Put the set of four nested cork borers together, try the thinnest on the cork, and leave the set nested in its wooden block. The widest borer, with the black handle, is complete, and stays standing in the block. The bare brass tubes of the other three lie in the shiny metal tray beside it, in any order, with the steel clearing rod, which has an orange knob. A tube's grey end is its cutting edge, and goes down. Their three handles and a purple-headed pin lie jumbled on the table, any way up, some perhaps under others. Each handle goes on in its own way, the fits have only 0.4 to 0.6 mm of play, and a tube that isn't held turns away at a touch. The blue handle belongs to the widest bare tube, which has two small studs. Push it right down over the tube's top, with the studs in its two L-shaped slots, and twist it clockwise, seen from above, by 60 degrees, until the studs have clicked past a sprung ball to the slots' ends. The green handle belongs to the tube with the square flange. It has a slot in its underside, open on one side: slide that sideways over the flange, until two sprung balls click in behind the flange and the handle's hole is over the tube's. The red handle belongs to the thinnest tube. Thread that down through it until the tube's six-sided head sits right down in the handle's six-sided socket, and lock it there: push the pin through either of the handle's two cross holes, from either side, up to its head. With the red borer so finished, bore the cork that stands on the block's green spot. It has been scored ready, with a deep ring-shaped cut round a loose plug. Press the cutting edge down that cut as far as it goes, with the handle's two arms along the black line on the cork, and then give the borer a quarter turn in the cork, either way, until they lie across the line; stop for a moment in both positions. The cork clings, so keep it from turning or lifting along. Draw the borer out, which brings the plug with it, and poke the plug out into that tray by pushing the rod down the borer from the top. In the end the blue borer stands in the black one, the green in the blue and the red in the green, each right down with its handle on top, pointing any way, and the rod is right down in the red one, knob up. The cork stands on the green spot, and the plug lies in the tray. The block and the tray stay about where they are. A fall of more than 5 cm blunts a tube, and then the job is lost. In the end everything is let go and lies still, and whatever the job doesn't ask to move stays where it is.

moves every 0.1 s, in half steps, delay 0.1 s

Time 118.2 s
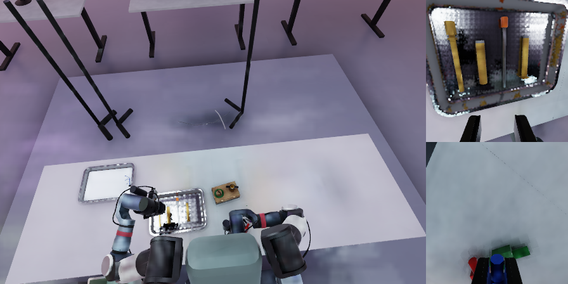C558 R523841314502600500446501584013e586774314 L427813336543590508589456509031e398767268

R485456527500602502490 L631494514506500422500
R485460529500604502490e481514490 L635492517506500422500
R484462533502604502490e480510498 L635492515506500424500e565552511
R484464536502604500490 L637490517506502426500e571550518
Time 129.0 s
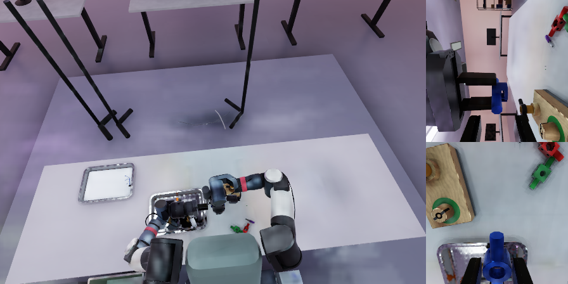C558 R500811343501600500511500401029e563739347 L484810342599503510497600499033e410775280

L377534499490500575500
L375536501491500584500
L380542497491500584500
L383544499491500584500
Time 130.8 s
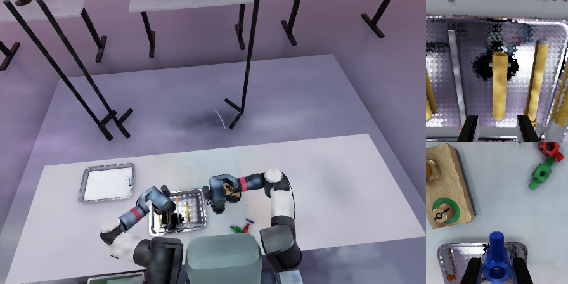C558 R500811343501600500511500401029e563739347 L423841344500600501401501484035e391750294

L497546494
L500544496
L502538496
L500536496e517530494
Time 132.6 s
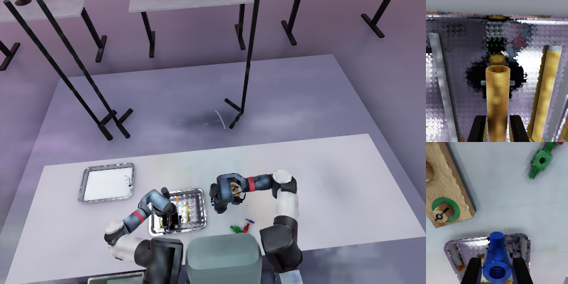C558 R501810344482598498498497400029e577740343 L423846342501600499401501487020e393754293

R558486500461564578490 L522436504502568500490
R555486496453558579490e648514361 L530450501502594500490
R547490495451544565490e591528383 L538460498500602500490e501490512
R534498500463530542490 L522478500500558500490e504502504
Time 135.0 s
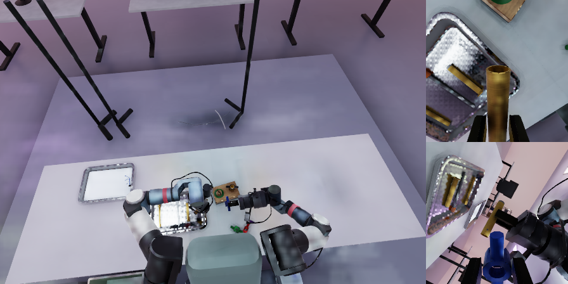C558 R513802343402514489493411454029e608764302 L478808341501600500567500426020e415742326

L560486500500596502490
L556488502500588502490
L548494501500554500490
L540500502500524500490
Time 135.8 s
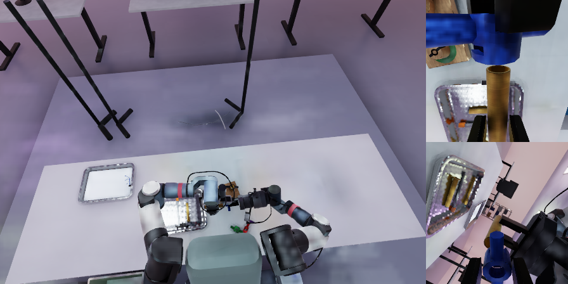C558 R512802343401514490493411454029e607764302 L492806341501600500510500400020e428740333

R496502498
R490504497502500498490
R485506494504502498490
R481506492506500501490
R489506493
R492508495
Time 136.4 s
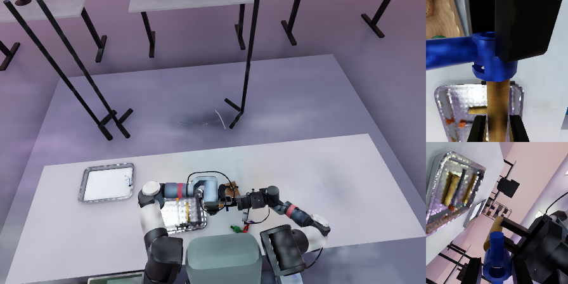C558 R509802342401514491493413451029e607765301 L492806341501600500510500400020e428740333

R492512495502500498490
R494514495
R496514496
R498512496
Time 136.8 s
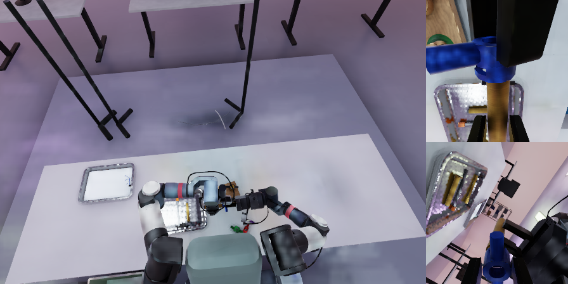C558 R509804342401514491492414450029e606766301 L492806341500600500510500400020e428740333

R496510496498500502490
R496508496498500504490
R496504496499500506490
R496502496499500506490 L504498500
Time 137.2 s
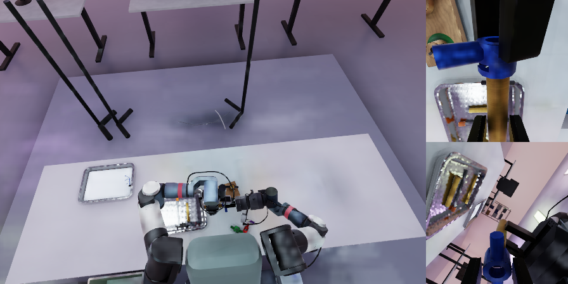C558 R509805342401512491494413450029e604768301 L491807341500600500510500401020e428740333

R496502496497500506490 L504498500
R496500496497500508490 L504498500
R494500495499498510490 L504498498
R494500495499498510490 L504498498
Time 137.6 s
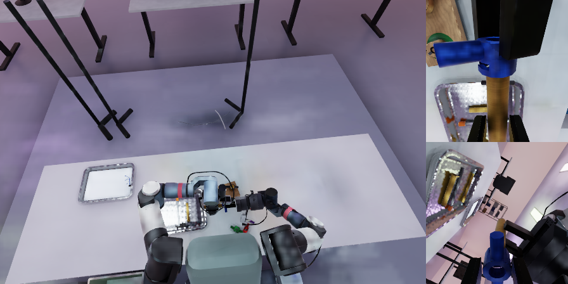C558 R508806342401507491498413451029e602770300 L491807341500600500510500401020e428740333

R494498497499500510490 L504498500
R496498500499500506490
R492498499499500506490
R488498497
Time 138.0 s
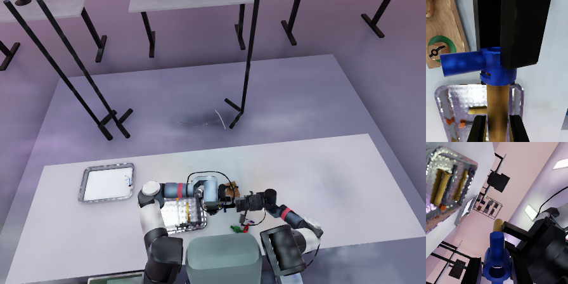C558 R507805342400501491503413452029e600772300 L492806341501600500510500400020e428740333

R484498496
R484498496
R482498496
R488498497
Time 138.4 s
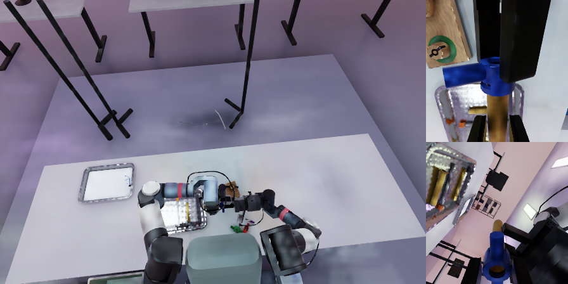C558 R505805341400501492503413452029e599773300 L492806341501600500510500400020e428740333

R494498497
R496498498
R496498498
R496498498
R496498498
R496498498
R498498496
R498498496478498498490
R496498496456498495490
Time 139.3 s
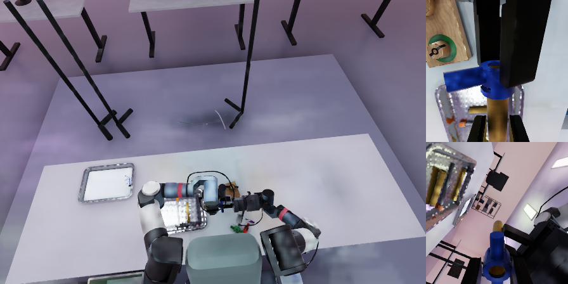C558 R504805341400501491503409458029e599772301 L492806341500600500510500400020e428740333

R498496498440500496490
R498496498430500494490
R498498498428498494490
R498498498428498494490
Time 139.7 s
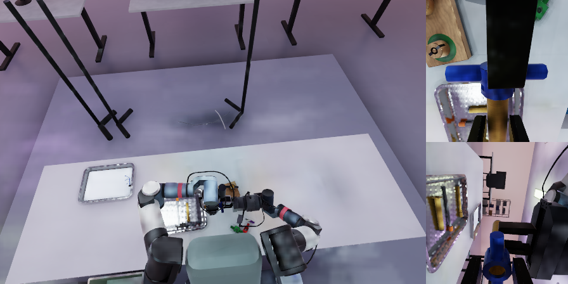C558 R504805341400501491499400505029e600770303 L491806341500600500510500400020e428740333

R500498498426500494490 L504500498
R500498498426500492490 L504498498
R500498498444498494490 L504498500
R500500498460498496490
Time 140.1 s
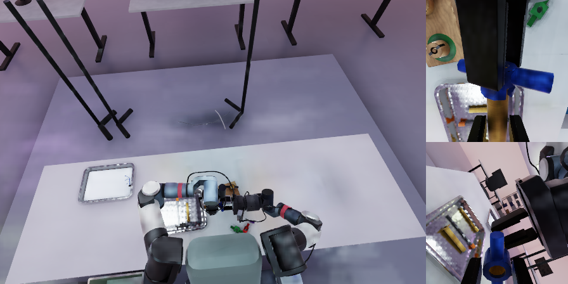C558 R504805342400500491495413549029e601768306 L491806341500600500510500400020e428740333

R500500498480500500490
Re499504494
hold
hold
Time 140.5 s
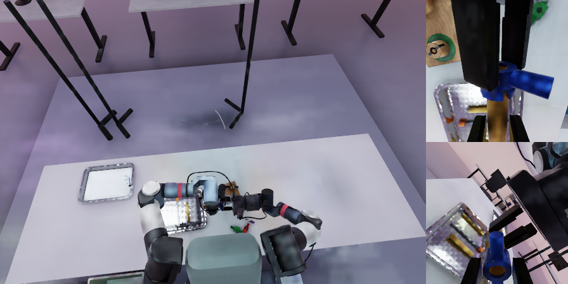C558 R504804341400500491494420560029e601768307 L492806341500600500510500400020e428740333

hold
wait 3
L504500500500500500521
L504500500500500500521
L502498500500500500517
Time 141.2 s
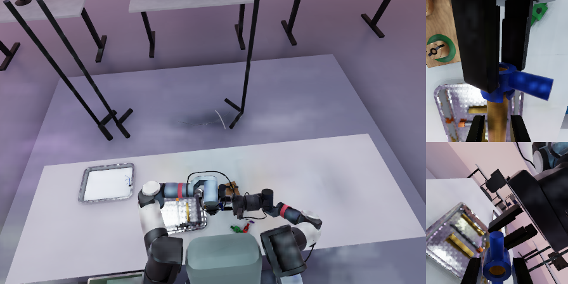C558 R503804341400500491495420560029e601768307 L493806340501600500510500400037e428740333

L496500502
L496500502
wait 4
L500474500
L500448500
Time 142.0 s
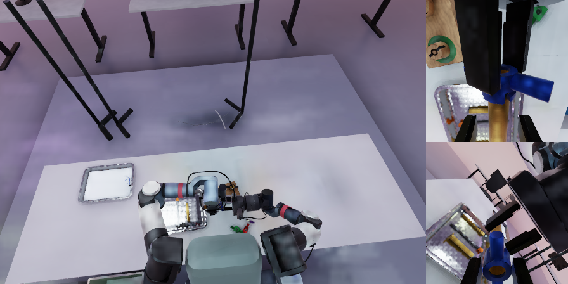C558 R503804341400500490495420560029e602767306 L492805340500600499510499401039e428739334

R520500502502500496490 L494448503502458498493
R540500506505500494490 L484464502502418498493
R540492524530496467490 L476488501500400500495e475486493
R532484540555492442490 L474506501500396500500e473492491
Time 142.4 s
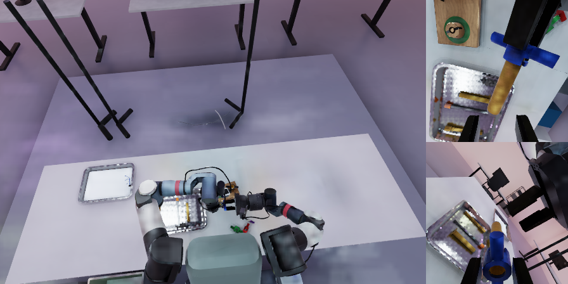C558 R508805342401507490489418556029e604763308 L490797341500600500549500413033e426736334

R524470557568480429490 L468516503500396500500
R516472558567472423490 L468522501500396500500
R509468569565460420490 L468526503500394500500
R506466571561452420490 L468526503500394500500
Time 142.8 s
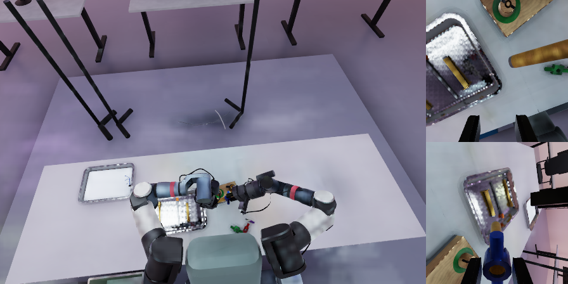C558 R513802353420560490440422514029e610738323 L483800342500600501597500474032e420737331

R502470575555444419490e409428595 L466528500498394500500
R496472574547438421490e384460588 L466530500498394500500
R497488566532442427490 L466534500500394500500e470516477
R499498562521444432490 L466536502500394500500e471516475
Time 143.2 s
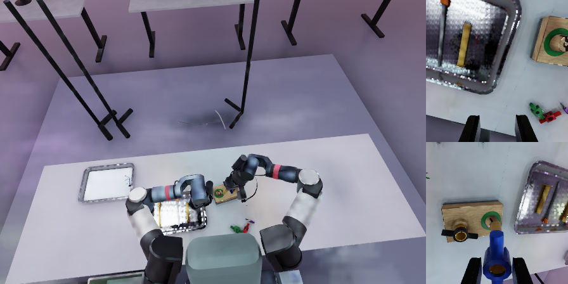C558 R516798369477597497412478458029e590723342 L476807343499600500580500560032e414743326

R504514541511462453490 L464538500500396500500
R501518526507480477490 L466538500500394498500
R507516513501492490490 L466540500500392498500
R502506504 L466540502498394500500
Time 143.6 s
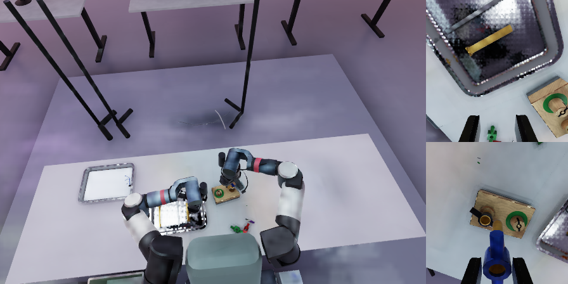C558 R517801375500600500419500442029e575722349 L469813343500600501523500597032e409747321

L466542500498394500500
L466542502500392500500
L466546500498394498500
L468546501498394498500
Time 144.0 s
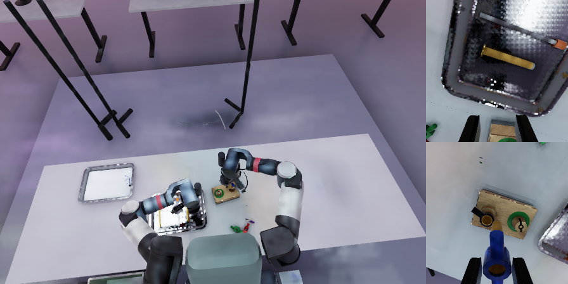C558 R518801375501600500419500441029e574722349 L462822344500600500438500578032e406754313

L466550500500392500500
L470550499500392500500
L474550497498400498500
L478550500498408498500e520562448
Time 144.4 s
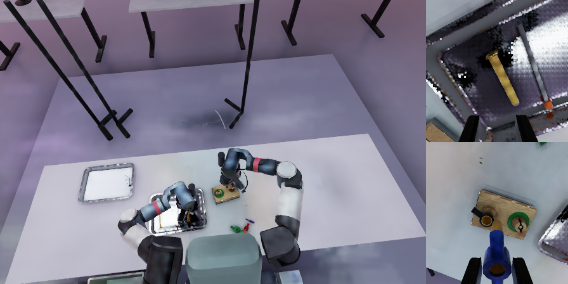C558 R518801375501600499419500441029e574722349 L455831345500600500402500520032e405760306

L486546498500442500500e527560451
L495544491498468498500
L500524496498488498500
L500508498
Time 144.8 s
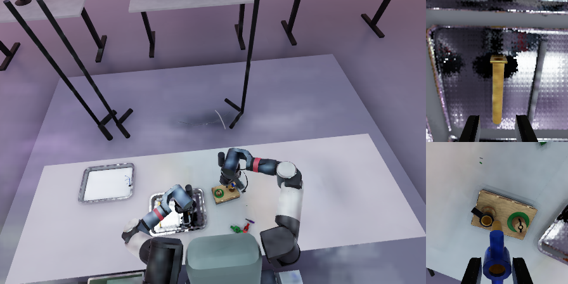C558 R518801375501600499419500441029e574722349 L452840345500600499402500482032e409769299

Le507508495
Le505508494
hold
hold
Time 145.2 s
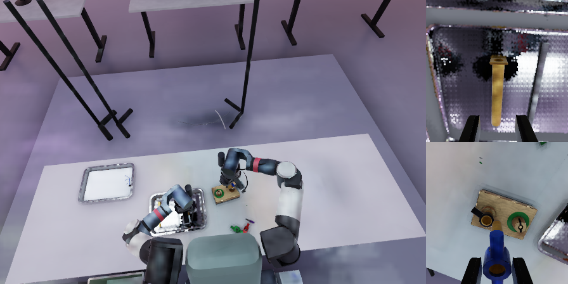C558 R518801375501600499419500441029e574722349 L452840345501600500402500482032e409769298

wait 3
R513502509
R528506519
R530510519
R519514512
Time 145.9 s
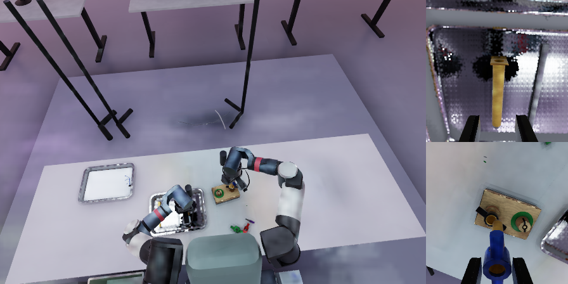C558 R521802377501600500420500441029e575722348 L453840345501600500402501482032e409770298

R510514505
R506512503
R504508500
R502504500
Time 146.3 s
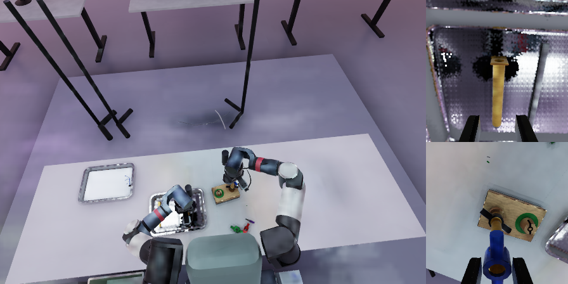C558 R522804378500600499419500441029e576723348 L453840345501600500402501482032e409770298

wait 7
R502500500
R502502500
hold
R502504500
R502504502
R502504500
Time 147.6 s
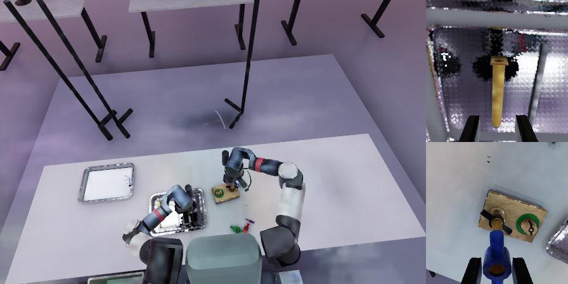C558 R522805378501600499419500441029e576723348 L453840345501600500402501482032e409770298

R500504502
R500506500
R500506500
R500506500
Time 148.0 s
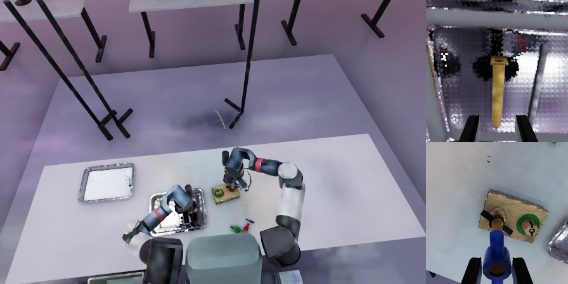C558 R522806378501600499419500441029e576724348 L453840345501600500402501482032e409770298

R500506500
R500508500
R500506500
hold
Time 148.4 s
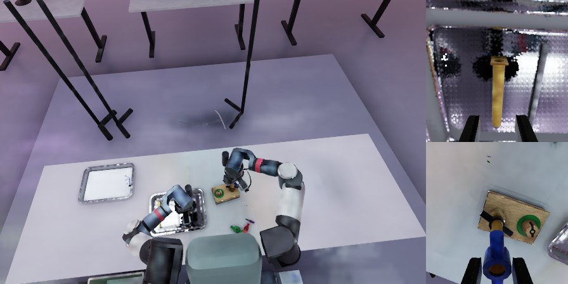C558 R522807378501600499419500441029e576724348 L453840345501600500402501482032e409770298

hold
hold
R500516502
R500530502
R502554498
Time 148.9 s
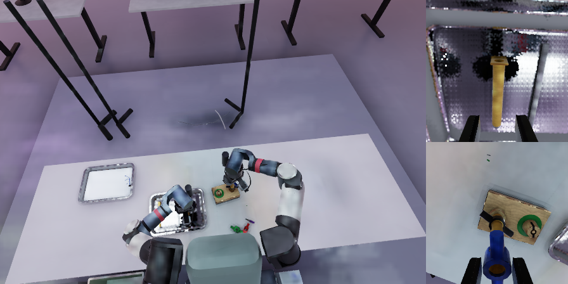C558 R522809378501600500419500441029e575726348 L453840345501600500402501482032e409770298

R500570498
R500568496
R500556498
R500538500
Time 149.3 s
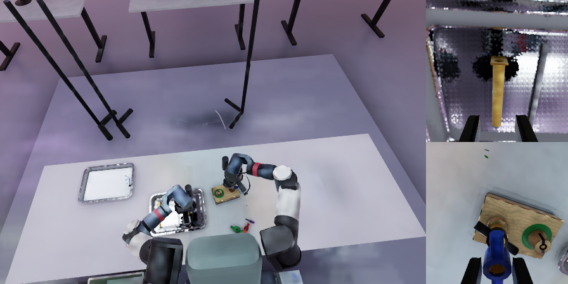C558 R522821378501600500419500441029e573732348 L453840345501600500402501482032e409770298

R500526498
R500510500
Re502512496
Re502510496
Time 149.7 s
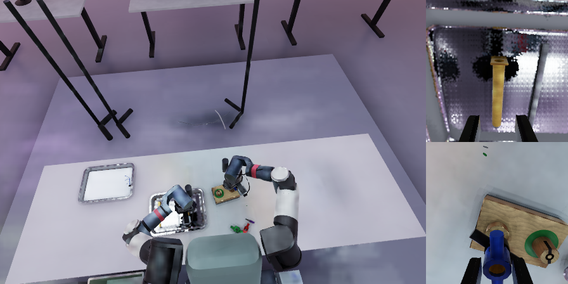C558 R522826378501600500419501441029e572735347 L453840345501600500402501482032e409770298

hold
hold
hold
R500500500500500500517
R500500500500500500517
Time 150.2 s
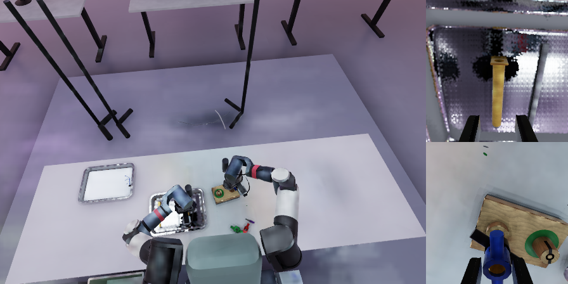C558 R522826378501600500419500441030e572736347 L453840345501600500402501482032e409770298

R500500500500500500515
hold
hold
hold
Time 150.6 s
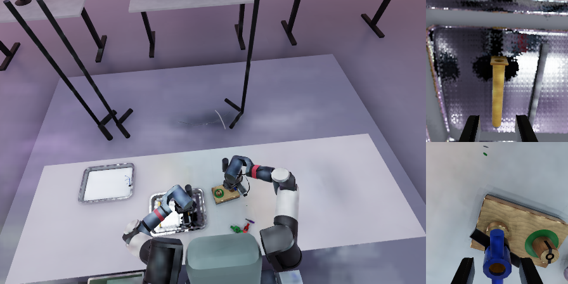C558 R522826378501600500419500441044e572736347 L453840345501600500402501482032e409770298

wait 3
R500476500
R500452500
R500444466500490500500
R504452426500480500500
R509486394500474500500
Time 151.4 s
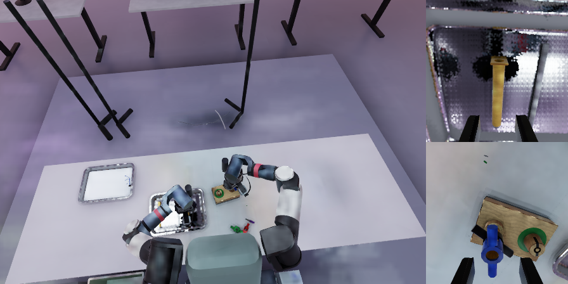C558 R522818373501600499422500437044e576732347 L453840345501600500402501482032e409770298

R515516381500474498500e542520482
R514540371496474498500e532542479
R512544373496474500500
R514552375496474498500
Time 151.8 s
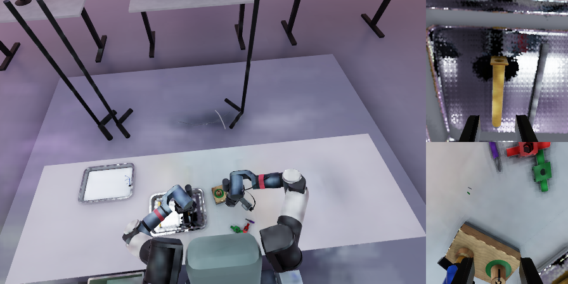C558 R524822347502600500437501422044e583737343 L453840345501600500402501482032e409770298

R514556375496474498500
R510560386496476500500e503574468
R509560398496478500500e504582460
R506550428496488500500
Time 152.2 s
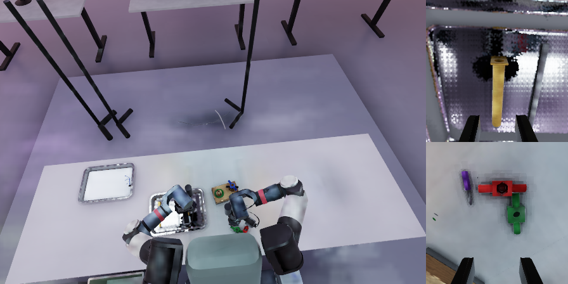C558 R527834326503600500451501413044e584747339 L453840345501600500402501482032e409770298

R503538456496492500500
R502520482
R503508492e503512492
Re505508494
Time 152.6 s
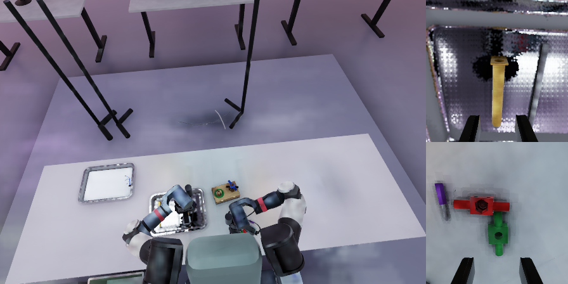C558 R527839320503600498454500411044e584753336 L453840345501600500402501482032e409770298

hold
hold
hold
R504522500502498504500 L500518502500502500500
R504542498503494508500 L498536504500506502500
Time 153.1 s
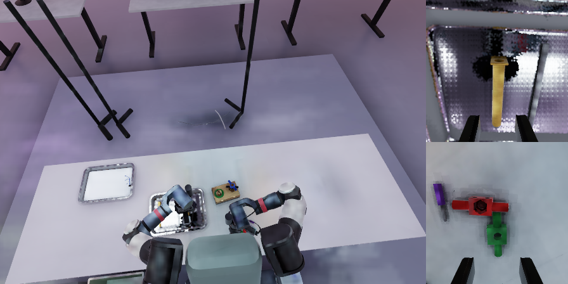C558 R527840321501600499455500411044e585755335 L453841345501600500402501483032e410771297

R509548493502496504500 L498544500e526528483
R505544494 L500542498e531532477
R499538494e500528480 L503538494
R499534494e500526478 L500534498
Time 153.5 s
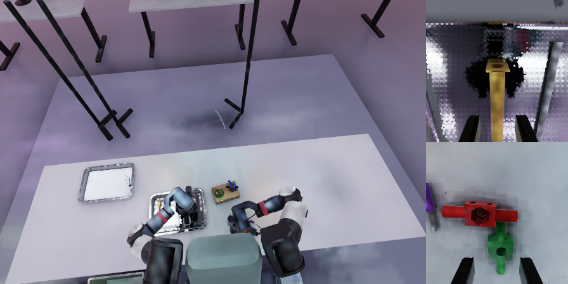C558 R528849320500600500457500410044e586758332 L452849345500600500401500485032e414774295

R498518496498500502460 L500520500500500500468
R496506498500500502460 L500508498500500500468e509510491
R498500498500500502468 L500502500500500500481e507508491
R498500498500500500469 L500502498500498500485
